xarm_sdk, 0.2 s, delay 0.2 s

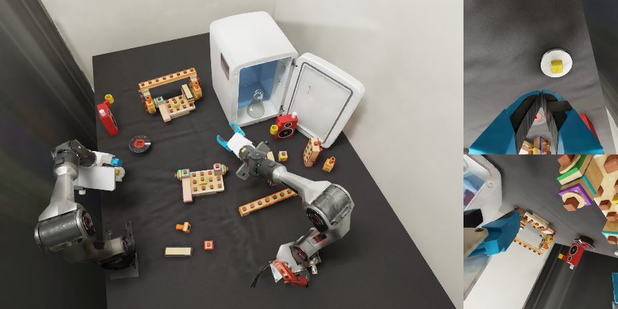R 442 -56 136, 75 29 -60, -60 67 -44, 55. L 331 370 96, 32 -6 -95, 21 98 1, 0. Camera -191 -45 1030, 51 -3 -86, -3 -100 1
right.set_servo_cartesian([442.5, -56.0, 136.5, -143.8, 42.3, -111.7])
right.set_gripper_position(348)
left.set_servo_cartesian([330.6, 370.4, 96.5, 179.4, 19.0, 167.7])
left.set_gripper_position(0)

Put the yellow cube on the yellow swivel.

right.set_servo_cartesian([441.0, -57.5, 134.4, -144.5, 42.7, -112.9])
right.set_gripper_position(353)
left.set_servo_cartesian([329.9, 404.9, 62.3, 180.2, 20.1, 174.5])
